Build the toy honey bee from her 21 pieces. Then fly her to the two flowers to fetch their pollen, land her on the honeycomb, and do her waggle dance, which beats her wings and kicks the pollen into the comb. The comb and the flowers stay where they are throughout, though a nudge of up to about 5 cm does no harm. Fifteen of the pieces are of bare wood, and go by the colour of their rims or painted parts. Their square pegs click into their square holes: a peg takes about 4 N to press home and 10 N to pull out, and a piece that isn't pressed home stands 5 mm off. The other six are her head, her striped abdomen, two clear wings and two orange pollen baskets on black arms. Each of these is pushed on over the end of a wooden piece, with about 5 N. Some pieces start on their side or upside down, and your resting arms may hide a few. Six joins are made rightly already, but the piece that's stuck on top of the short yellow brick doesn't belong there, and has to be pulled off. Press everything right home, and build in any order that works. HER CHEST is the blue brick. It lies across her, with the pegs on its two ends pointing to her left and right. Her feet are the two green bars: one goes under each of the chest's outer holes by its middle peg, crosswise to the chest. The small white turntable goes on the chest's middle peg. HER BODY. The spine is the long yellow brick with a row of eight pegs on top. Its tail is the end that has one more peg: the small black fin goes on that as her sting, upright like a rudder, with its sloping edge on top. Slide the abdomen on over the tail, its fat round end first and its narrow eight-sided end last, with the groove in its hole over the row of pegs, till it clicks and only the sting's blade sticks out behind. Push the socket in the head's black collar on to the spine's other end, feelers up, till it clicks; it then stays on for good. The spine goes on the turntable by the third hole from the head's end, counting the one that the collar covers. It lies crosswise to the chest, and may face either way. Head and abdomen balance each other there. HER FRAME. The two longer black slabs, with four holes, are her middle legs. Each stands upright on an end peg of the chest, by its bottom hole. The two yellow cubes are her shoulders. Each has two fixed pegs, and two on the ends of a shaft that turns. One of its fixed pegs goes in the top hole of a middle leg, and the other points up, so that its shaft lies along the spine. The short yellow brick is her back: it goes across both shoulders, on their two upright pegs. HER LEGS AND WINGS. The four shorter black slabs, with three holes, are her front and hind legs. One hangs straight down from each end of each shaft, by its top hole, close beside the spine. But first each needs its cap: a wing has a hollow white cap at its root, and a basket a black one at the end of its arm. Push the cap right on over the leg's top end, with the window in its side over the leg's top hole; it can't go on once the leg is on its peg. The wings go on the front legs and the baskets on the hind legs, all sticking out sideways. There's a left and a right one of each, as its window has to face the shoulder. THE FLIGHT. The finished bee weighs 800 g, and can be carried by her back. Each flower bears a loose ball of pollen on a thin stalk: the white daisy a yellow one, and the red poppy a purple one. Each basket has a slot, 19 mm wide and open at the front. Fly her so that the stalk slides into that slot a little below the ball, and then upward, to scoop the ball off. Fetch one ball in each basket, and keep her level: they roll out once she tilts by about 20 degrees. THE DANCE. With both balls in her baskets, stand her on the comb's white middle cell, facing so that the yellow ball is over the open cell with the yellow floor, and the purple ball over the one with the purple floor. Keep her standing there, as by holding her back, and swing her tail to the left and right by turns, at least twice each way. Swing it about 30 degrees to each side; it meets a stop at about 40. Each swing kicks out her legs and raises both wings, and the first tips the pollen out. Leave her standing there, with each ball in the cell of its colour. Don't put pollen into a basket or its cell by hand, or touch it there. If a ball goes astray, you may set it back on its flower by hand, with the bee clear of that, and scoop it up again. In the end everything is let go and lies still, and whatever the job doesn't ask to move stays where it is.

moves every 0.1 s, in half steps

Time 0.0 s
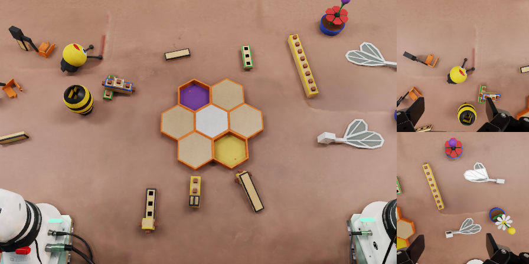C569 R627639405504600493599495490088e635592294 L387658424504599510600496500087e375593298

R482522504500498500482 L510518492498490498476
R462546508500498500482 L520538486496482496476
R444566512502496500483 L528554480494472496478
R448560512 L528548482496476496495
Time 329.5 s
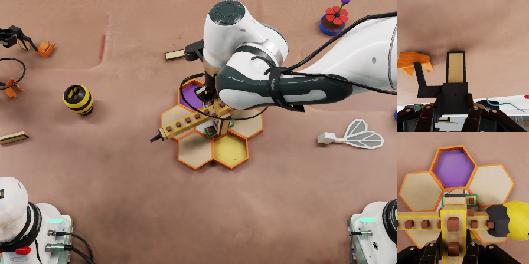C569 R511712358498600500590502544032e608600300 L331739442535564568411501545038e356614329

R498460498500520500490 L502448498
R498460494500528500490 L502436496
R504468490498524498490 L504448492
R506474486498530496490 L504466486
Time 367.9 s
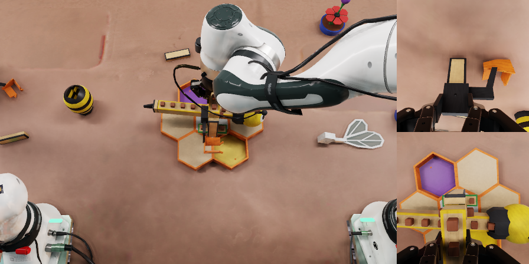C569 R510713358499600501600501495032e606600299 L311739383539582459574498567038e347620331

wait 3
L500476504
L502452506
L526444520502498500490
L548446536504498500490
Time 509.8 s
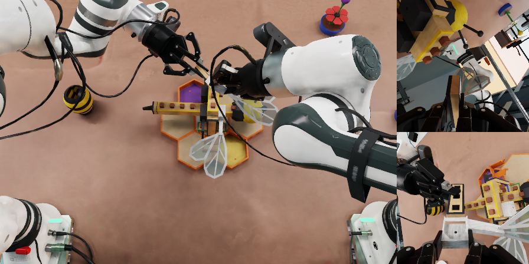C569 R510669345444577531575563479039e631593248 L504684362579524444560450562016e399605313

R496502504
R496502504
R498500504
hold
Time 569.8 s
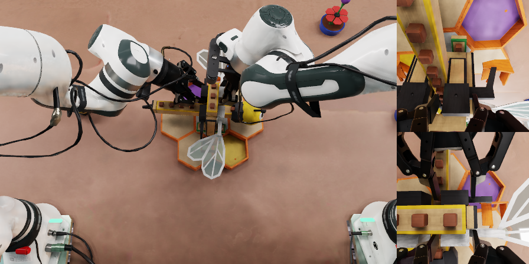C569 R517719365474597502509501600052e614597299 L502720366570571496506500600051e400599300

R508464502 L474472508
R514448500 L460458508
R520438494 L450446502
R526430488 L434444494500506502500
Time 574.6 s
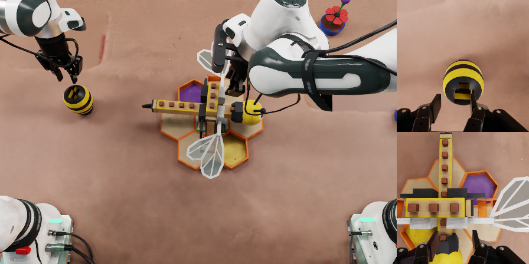C569 R520706365474597501509501600052e619594292 L394722380496596471598498478046e379594299

L464494496506512504500
L468494496506510504500
L474492494506506504500
L478492494504504504500
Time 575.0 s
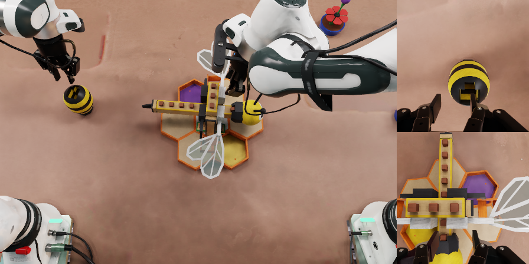C569 R520706365474597501509501600052e619594292 L392722381494596472597499475046e379594299

L482490494
L482490494
L482490494
L486490494
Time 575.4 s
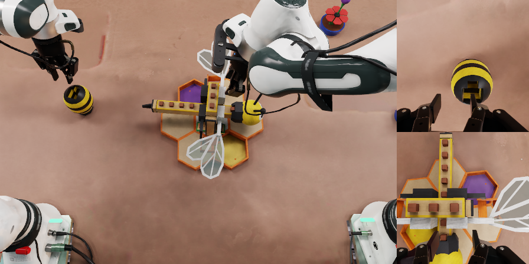C569 R520706365474597501509501600052e619594292 L391722381492596473596500474046e379594298

L492492494
L498496496
hold
L504502500
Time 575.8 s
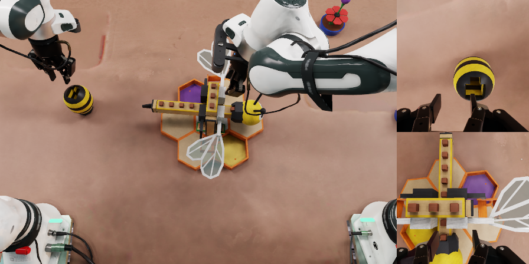C569 R520706365474597501509501600052e619594292 L389721380493596474596500474046e377593296

L504504502
L504504502
L502502502
L500502502
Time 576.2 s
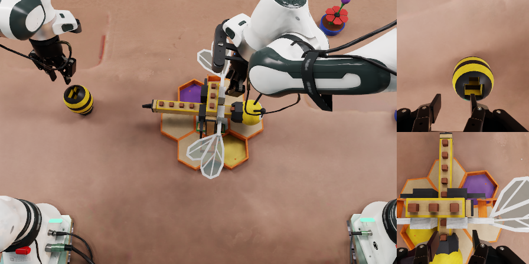C569 R520706365474597501509501600052e619594292 L390721380492596474596500473046e377593296

L500502504
L500502504
L500502504
L500502502
L500502502
L500502502
L500502502
L500502504
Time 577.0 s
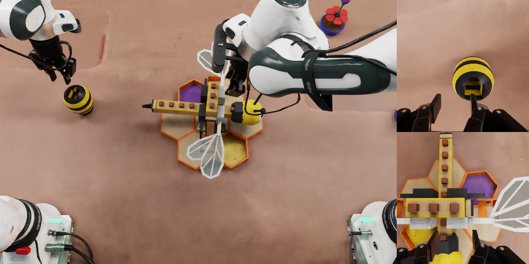C569 R520706365474597501509501600052e619594292 L390721379492596474596501474046e378593296

L500502504
hold
L500500504
L500498504
L500498504
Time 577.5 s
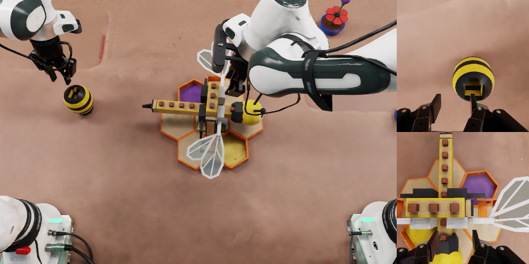C569 R520706365474597501509501600052e619594292 L390721380492596474596501474046e378593296

hold
hold
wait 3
L500516494500502498500
L500532492500504498500
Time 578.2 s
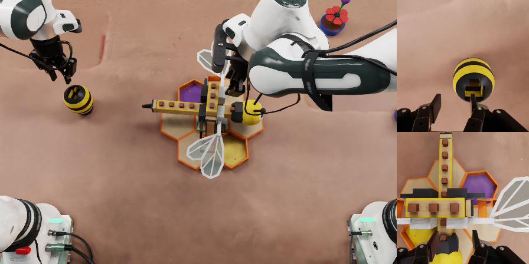C569 R520706365474597501509501600052e619594292 L390722380492596474596501474046e378593297

L498546488
L498556482
L498544480
L500540480
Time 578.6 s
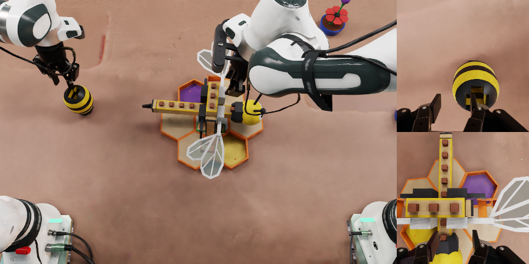C569 R520706365474597501509501600052e619594292 L389728379491596474596502473046e380594300

L500534480
L500530482502504496500
L500534478502504494500
L500540476
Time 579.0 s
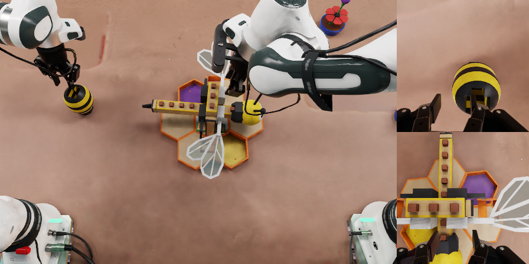C569 R520706365474597501509501600052e619594292 L389729380491596475596502473046e380594300

L498546472
L498548468
L498554466
L496560462
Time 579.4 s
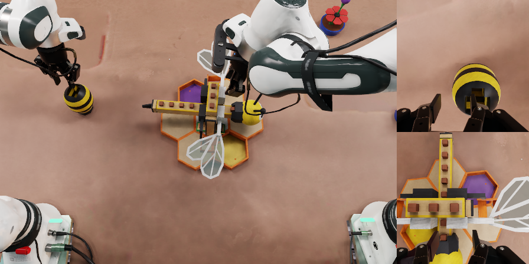C569 R520706365474597501509501600052e619594292 L389729381491597476596502473046e380595301

L496560462
L496554464
L500530476
L504510486
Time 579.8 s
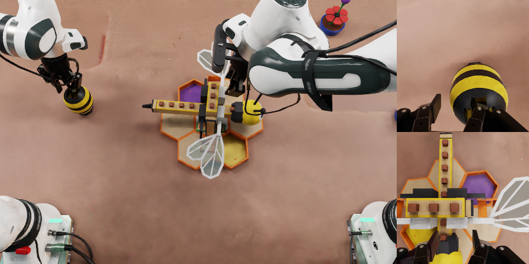C569 R520706365474597501509501600052e619594292 L388737377490596474596503473046e381595303

L506500490500502494500
L506498490500502494500
L506498490500500494500
L506498490500500494500
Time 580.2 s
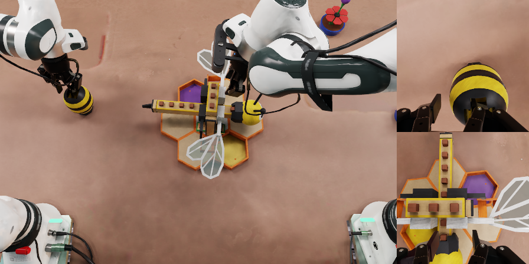C569 R520706365474597501509501600052e619594292 L388737377490596474596502472046e381596303

L504498490
L502496492
L502494494
L502494496
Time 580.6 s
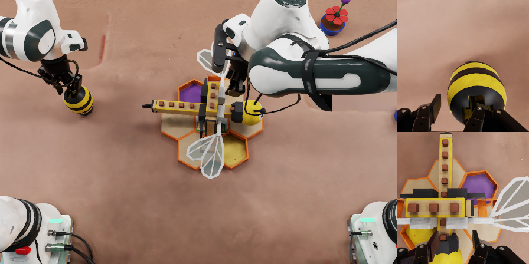C569 R520706365474597501509501600052e619594292 L389737376492596474596501472046e381595302

L500496498
hold
hold
hold
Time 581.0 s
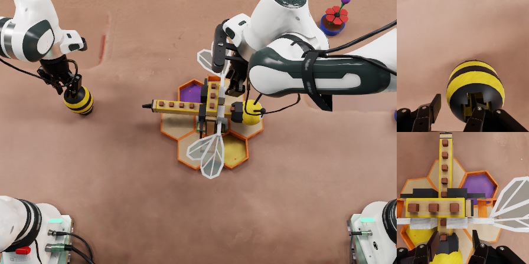C569 R520706365474597501509501600052e619594292 L389736376493596475596500472046e380595301

hold
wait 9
L502502502500500500460
L502502502500500500460
L502502502500500500460
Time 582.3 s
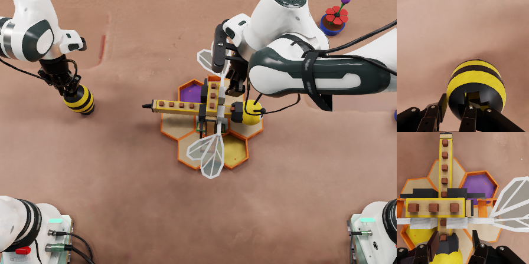C569 R520706365474597501509501600052e619594292 L389736376493596475596500472028e380595301

L502502502500500500472
L502502502500500500473
L502502502500500500473
hold
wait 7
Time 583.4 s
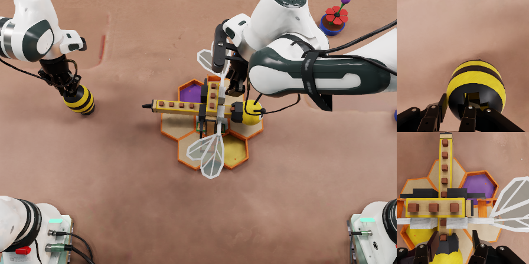C569 R520706365474597501509501600052e619594292 L389736376493596475596500472027e380595301

R502482498496492512524 L502478502
R504464496490486526524 L504452502
R510446496488478536524 L526430498504506496490
R524436500488474540512 L546412490508512494490
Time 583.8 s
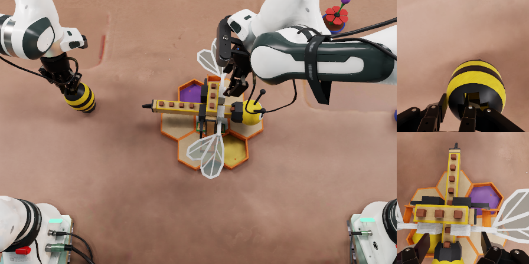C569 R518702365461592494502508600076e620593292 L391734377493597476596500471027e380594300

R532438492488476534500 L566406482512516490490
R530444484490478530500 L578410472514520488490
R526450480490478528500 L580418464516522486490
R520454478490478526500 L580428458516524486490
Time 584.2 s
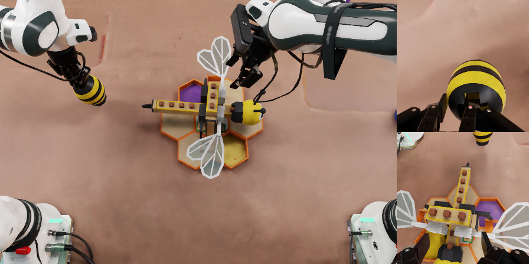C569 R520694365447583484491513599076e623592290 L403724377496599483592497462027e378592292

R520456478490478526500 L580434456516524484490
R520456482490480528500 L582438460518524484490
R516464486494484522500 L556452466514516488490
R514460490494484522500 L556452468514516488490
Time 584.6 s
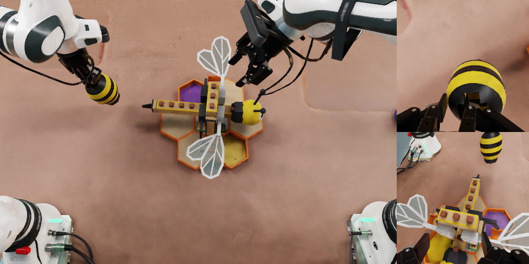C569 R522689364439575476481516597076e624592289 L415717375501600491588495452027e375590285

R512456488492484524500 L560452470514518486490
R510450486490482528500 L572446468516520484490
R510458492492486522500 L554454470512516488490
R510458494494484522500 L558452468514516486490
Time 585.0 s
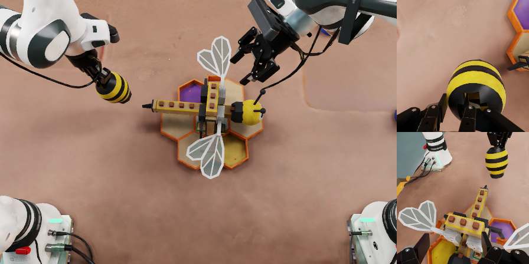C569 R523685363433567469473517595076e626592290 L425712373506600497583493445027e373590280

R508456494492484524500 L562448468516518486490
R508450492490480528500 L572444468518522484490
R506462498492486522500 L552454468512516488490
R504476504496490516500 L556452468512518488490
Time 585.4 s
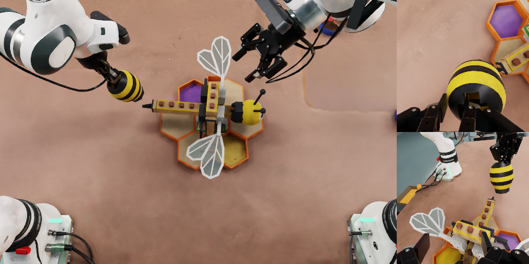C569 R525679361429559463466517592076e626592291 L436707372512599503577493437027e372590277

R498488504498494510500 L558450470514518486490
R496494502498494506500 L570444470516522484490
R496496502498494504500 L552454470514516488490
R496496502498494504500 L554452468514518488490
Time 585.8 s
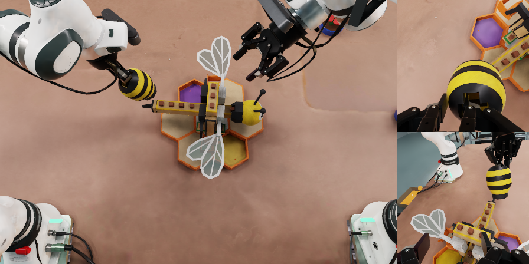C569 R525678361428558461464517592076e627592291 L446702370518598508571493430027e371590275

R496498504498496504500 L558450468514518486490
R498500506 L570444468516522484490
R498502504 L552454470512516488490
L554452470512516488490
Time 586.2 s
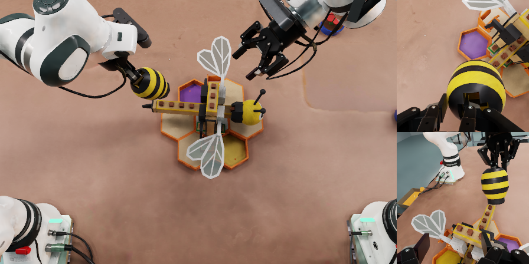C569 R525678362428556460463517591076e626592293 L456697368524596513565494424027e370590273

L558448472514518486490
R498498498 L570440472516522484490
R500498498 L552450474512518488490
L556448474512518488490
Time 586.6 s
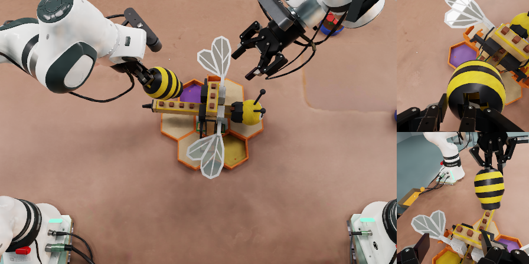C569 R524678362428556460463517591076e626593293 L466692366531594517557496418027e370590273

L562442476514518486490
L576436476516522484490
L558446478512516488490
L560446478512518488490
